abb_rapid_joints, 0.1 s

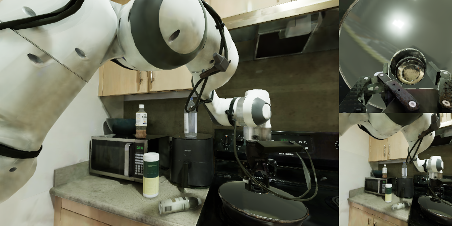R joints -53 34 28 -88 -16 118 -56, 604 -351 158, 1 1 -100, -58 81 0, 69. Camera -33 -312 394, 90 44 5, 44 -90 1
MoveAbsJ [-52.6,34.5,27.9,-87.7,-16.4,118.3,-55.8], vmax, fine, tool0;
g_MoveTo 68.9;

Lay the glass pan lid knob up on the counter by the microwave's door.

MoveAbsJ [-52.4,33.8,27.7,-88.2,-16.5,118.3,-55.4], vmax, fine, tool0;
g_MoveTo 69.0;
